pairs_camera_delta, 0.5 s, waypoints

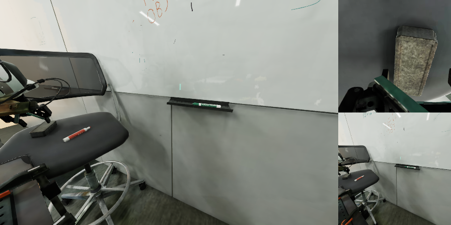R -643 54 530, -16 71 69, -89 19 -41, 80. Camera 302, -2 -93 -38

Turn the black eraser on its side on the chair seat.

position x=+6 y=+38 z=+13 rotation rx=-0.2 ry=+0.1 rz=-0.2 grip=-1
